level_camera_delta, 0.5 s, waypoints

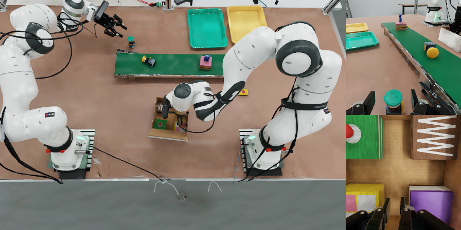R 56 1086 356, 0 100 -1, 10 0 99, 20. L -291 1003 887, 84 44 -31, -34 0 -94, 61. Camera 1124, 1 95 33, 100 -1 0

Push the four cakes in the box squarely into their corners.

R503498499500501500503 L500500500500500500501
